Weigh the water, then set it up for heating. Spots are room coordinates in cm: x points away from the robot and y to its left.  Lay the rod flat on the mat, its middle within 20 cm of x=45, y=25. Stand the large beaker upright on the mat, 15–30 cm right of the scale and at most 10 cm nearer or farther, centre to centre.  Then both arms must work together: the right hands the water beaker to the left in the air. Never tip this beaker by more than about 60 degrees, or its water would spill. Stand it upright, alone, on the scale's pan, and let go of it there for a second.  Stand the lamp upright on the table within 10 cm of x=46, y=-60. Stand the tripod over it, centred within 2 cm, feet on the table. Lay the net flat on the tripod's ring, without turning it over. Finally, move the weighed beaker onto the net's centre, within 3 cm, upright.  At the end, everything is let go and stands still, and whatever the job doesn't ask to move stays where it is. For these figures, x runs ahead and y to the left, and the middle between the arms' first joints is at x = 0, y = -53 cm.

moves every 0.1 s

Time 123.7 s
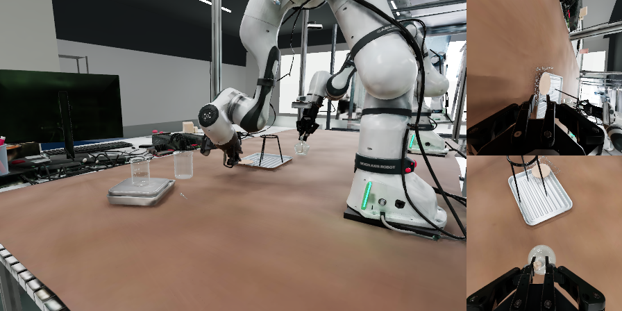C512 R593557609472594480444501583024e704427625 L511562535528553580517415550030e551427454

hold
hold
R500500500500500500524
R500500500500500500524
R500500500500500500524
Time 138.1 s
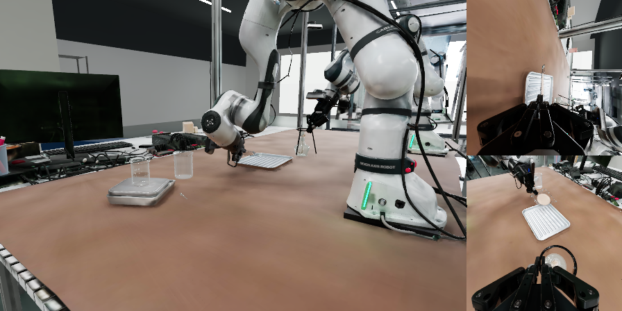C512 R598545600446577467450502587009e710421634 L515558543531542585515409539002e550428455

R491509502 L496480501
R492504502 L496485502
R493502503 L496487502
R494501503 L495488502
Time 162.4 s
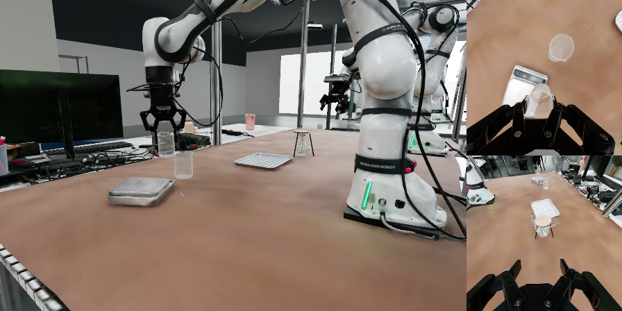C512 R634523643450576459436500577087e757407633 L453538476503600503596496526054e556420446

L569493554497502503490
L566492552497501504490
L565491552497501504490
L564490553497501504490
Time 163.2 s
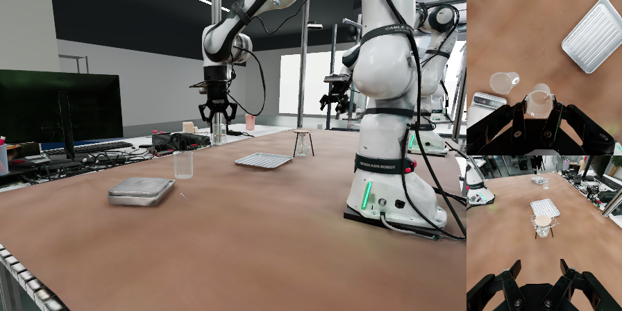C512 R634523643450576459436500577087e757407633 L494534513505600501598495520054e574412447

L559491554499501505490
L558491555499501505490
L558491555499502505490
L557490555499502505490
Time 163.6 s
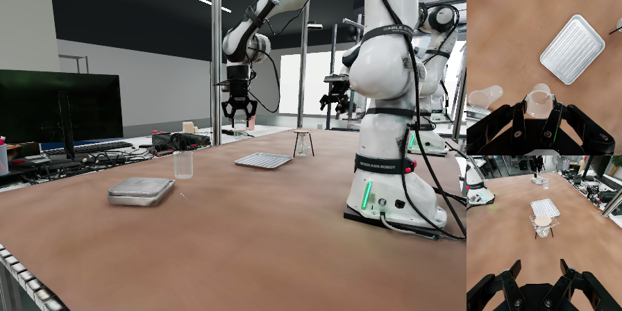C512 R634523643450576459436500577087e757407633 L514532532504600501599496516054e579411449

L556490556499502505490
L555489557499501505490
L553488560499501505490
L552489562498501504490
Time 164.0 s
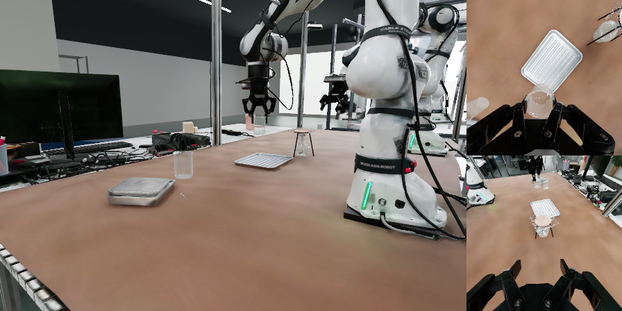C512 R634523643450576459436500577087e757407633 L534529548503600502599497513054e583412452

L551491564498501504490
L550495567498501503490
L550498570498501503490
L550499571498501503490
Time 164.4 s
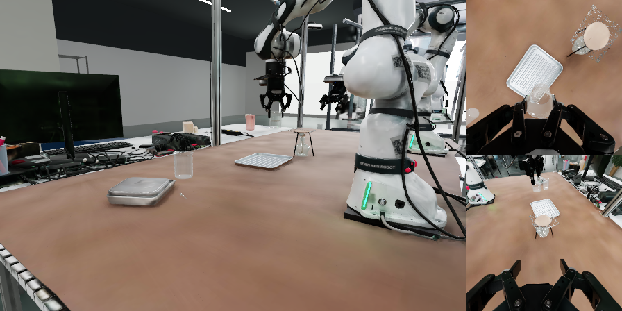C512 R634523643450576459436500577087e757407633 L553525565503600502600497509054e585414458

L550500573498501503490
L550499574498501504490
L551499575499501504490
L549499573499501504490
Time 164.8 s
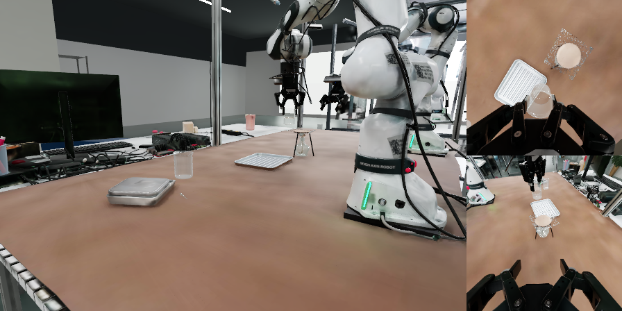C512 R634523643450576459436500577087e757407633 L572523583503600501600497505054e586419469

L547499572499500503490
L541501567499500503490
L537502564500499503490
L528513555500499504490
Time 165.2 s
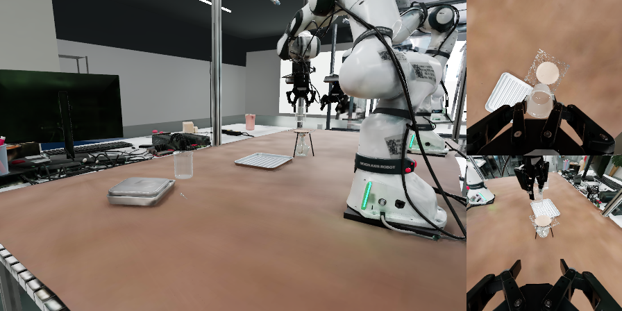C512 R634523643450576459436500577087e757407633 L587522599504600500600497502054e588428481

L521523547500498504490
L510531534500498504490
L502534525500497504490
L496529518500497504490
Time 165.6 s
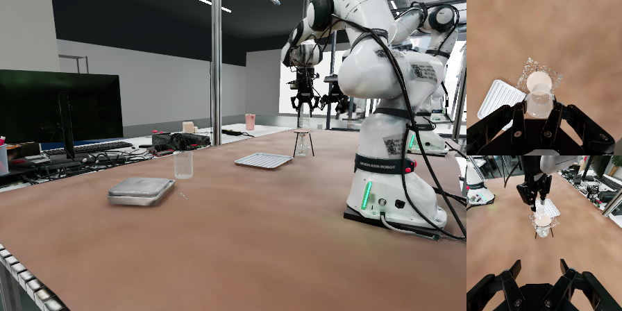C512 R634523643450576459436500577087e757407633 L593529605504600498600496501054e589435489

L493522515501497504490
L494512515502497504490
L494507514503497504490
L494504514503497504490
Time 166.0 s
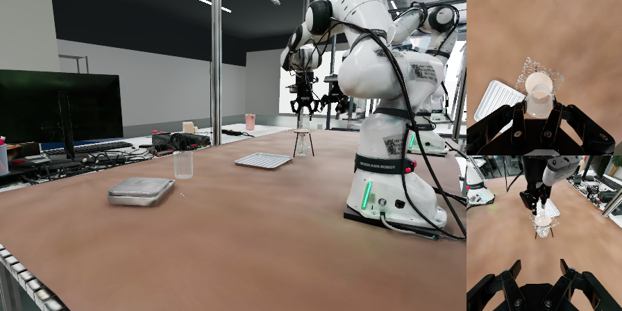C512 R634523643450576459436500577087e757407633 L593533606504600497600496501054e589438491

L494503513503497504490
L494503513503497504490
L494504512503497504490
L496504511502497504490
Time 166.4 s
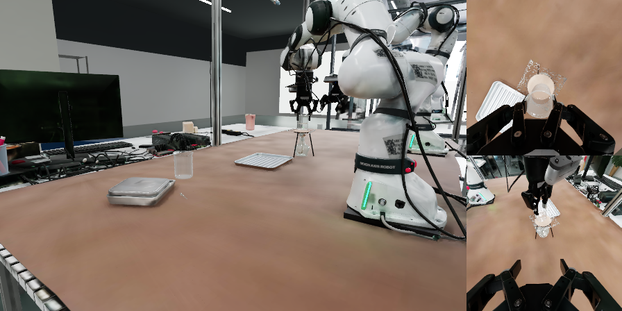C512 R634523643450576459436500577087e757407633 L592533607502600499600498503054e589438491

L498504508501498502490
L501503506
L501502503
hold
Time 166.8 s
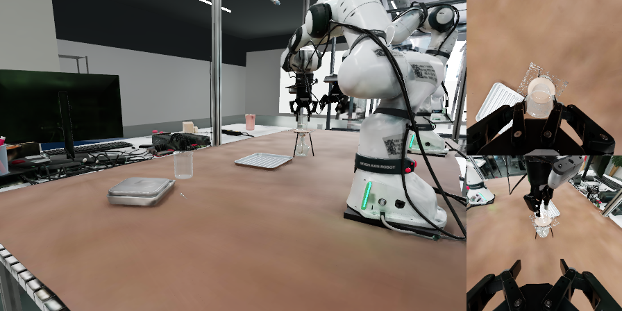C512 R634523643450576459436500577087e757407633 L592534609500600500600500504054e589439492

hold
L499498499
L499498498
L500499498
L500499498
L500499498
L500499498
L500499498
L500499498
L500499498
L500499498
L500499498
L500499498
L500499498
L500499498500500500534
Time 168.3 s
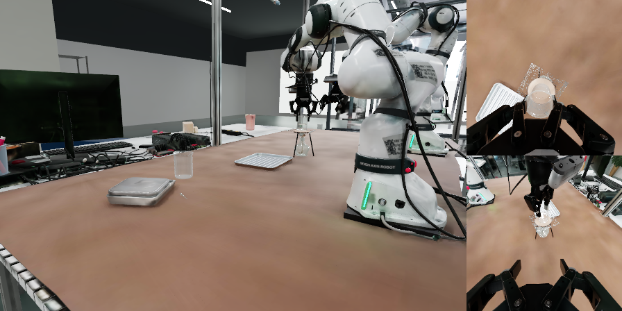C512 R634523643450576459436500577087e757407633 L592534610500600500600500504054e589440492

L500499498500500500534
L500499498500500500534
L500499498500500500528
L500500497500500500515
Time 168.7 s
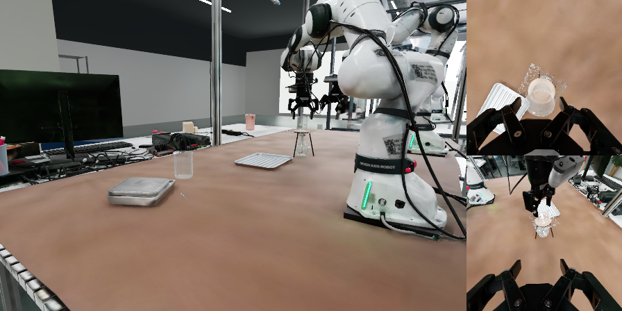C512 R634523643450576459436500577087e757407633 L592533610500600500600500504087e589440492

L500501497
L500502497
L500502497
L500501498
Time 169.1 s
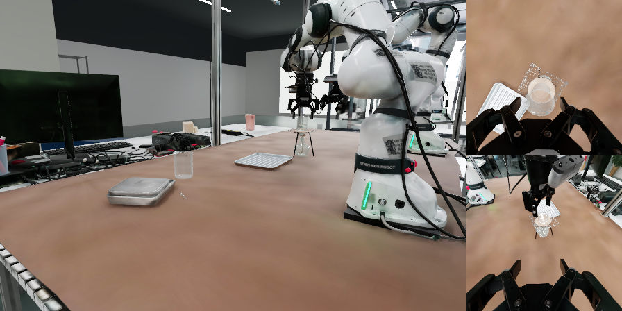C512 R634523643450576459436500577087e757407633 L592533609500600500600500504088e589439492

hold
hold
hold
hold
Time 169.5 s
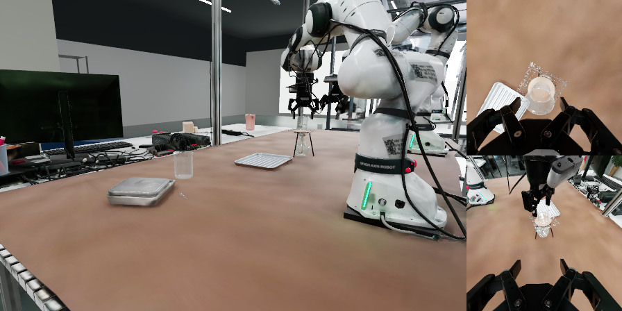C512 R634523643450576459436500577087e757407633 L592533609500600500600500504088e589439492

L499493501
L499485501
L499473501
L499463500
L500459500
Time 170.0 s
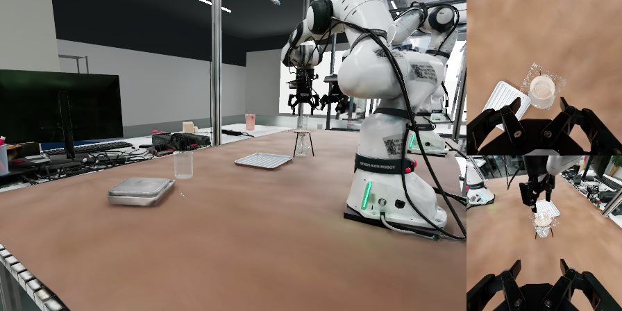C512 R634523643450576459436500577087e757407633 L591527608499600501600501504088e589437490

L501459502
L503466503
L504473504
L505482505
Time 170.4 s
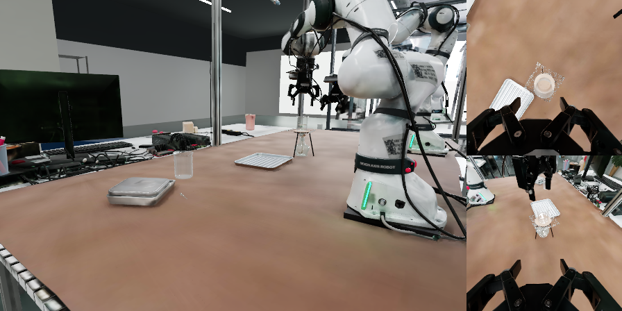C512 R634523643450576459436500577087e757407633 L590516608498600501600502505088e590434488

L505487506
L506493506
L506496506
L506498505
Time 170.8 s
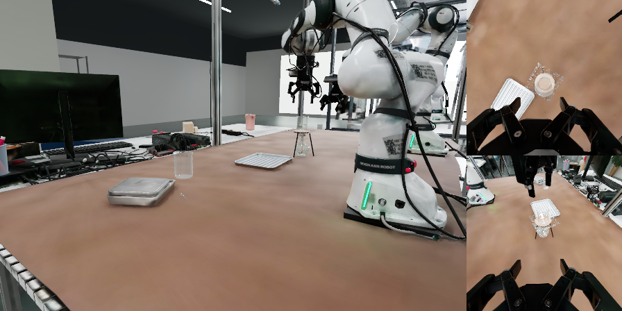C512 R634523643450576459436500577087e757407633 L590514608498600501600502505088e590434488

L506499505
L506499505
L506499505
L505500506
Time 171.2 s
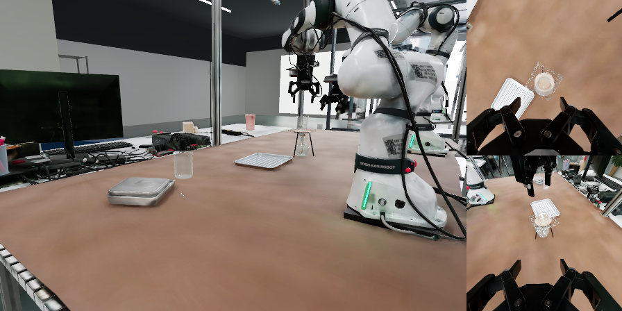C512 R634523643450576459436500577087e757407633 L591513607498600500600502505088e590434488

L504501507
L503503506
L502504505
L502504503
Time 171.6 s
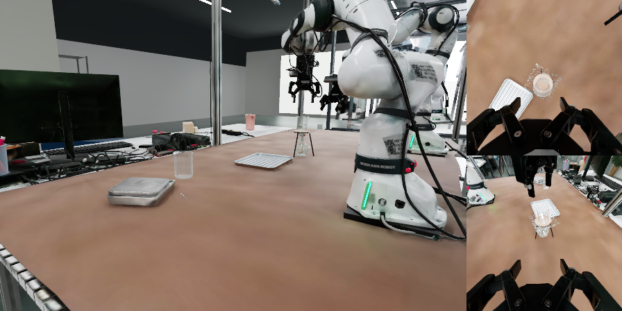C512 R634523643450576459436500577087e757407633 L591513609500600500600500505088e590435489

L501502502
hold
L500498499
L500497498
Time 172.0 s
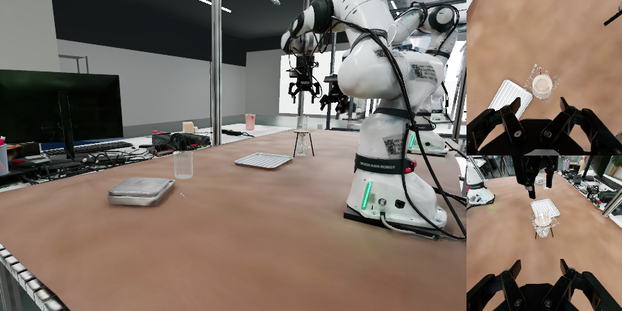C512 R634523643450576459436500577087e757407633 L592514610501600500600499504088e590436490

L500498498
L500499498
L499499498
L499499498
L499499498
L499499498
L499499498
L499499498
L499499498
L499499498
L499499498
L499499498
L499500498
L499500498
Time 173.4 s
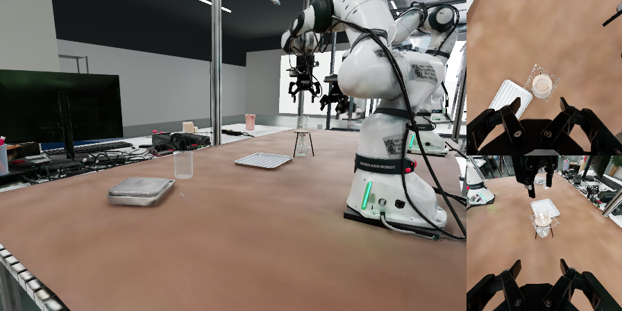C512 R634523643450576459436500577087e757407633 L592513609501600500600499504088e590436490

L499501498
L500501498
hold
hold
hold
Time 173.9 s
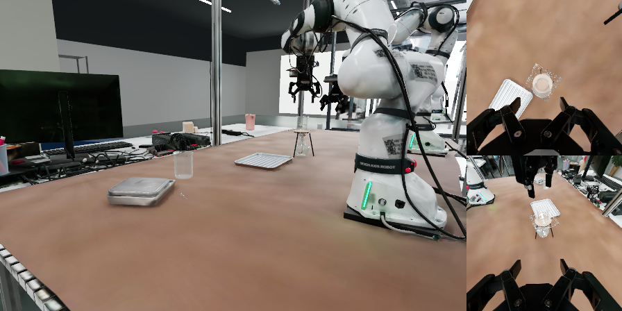C512 R634523643450576459436500577087e757407633 L592513609500600500600500504088e590436489

hold
hold
hold
hold
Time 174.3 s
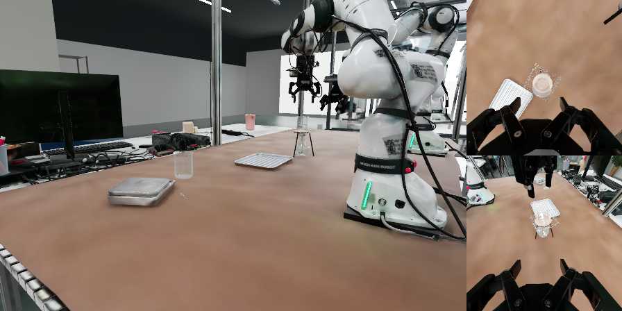C512 R634523643450576459436500577087e757407633 L592513609500600500600500504088e590436489

done
